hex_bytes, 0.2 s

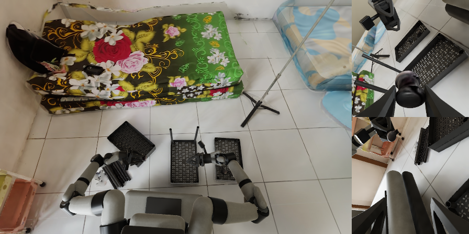R 102 1117 319, -95 30 -3, 25 85 46, 54. L -184 1117 331, 96 28 -2, -22 72 -66, 34. Camera 1379, 2 87 49, 100 -2 0

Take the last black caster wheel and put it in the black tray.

8CE6F79CC9639438AE6618C3701A3693D96183DFFF
